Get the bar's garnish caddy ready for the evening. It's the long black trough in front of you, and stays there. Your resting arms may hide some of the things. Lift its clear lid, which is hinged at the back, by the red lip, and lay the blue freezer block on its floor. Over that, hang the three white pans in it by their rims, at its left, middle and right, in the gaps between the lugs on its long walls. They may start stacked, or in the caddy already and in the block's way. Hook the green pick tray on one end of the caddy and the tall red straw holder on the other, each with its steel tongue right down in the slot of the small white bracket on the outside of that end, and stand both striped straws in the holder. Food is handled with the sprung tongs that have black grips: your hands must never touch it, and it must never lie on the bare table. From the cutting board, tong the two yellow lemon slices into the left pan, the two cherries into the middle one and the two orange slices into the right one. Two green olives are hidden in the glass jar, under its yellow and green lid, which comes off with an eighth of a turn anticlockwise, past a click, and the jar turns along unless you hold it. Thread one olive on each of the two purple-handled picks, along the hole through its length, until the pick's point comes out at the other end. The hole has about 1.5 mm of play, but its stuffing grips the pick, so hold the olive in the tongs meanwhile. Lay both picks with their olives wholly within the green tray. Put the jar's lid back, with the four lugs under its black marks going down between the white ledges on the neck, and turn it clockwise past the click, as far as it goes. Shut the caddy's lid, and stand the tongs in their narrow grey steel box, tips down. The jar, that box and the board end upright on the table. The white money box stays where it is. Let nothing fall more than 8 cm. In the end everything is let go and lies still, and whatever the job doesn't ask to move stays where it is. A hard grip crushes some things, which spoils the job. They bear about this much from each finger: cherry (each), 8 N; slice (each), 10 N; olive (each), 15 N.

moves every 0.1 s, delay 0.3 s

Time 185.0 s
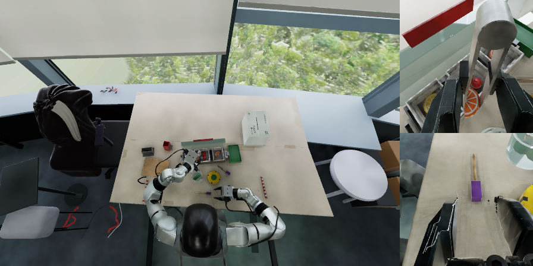C564 R516754278412547503504501600036e577711241 L499725324554551567579496439029e442716274

L537494515503503499500
L526496511502502499500
L524498512503502499500
L526498511504503498500
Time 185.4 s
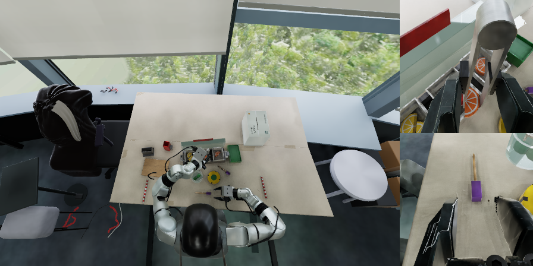C564 R516754278412547503504501600036e577711241 L509725327557551564577494436029e451717278

L528496511504503497500
L523496509504502498500
L518495508504501498500
L515497506504502498500
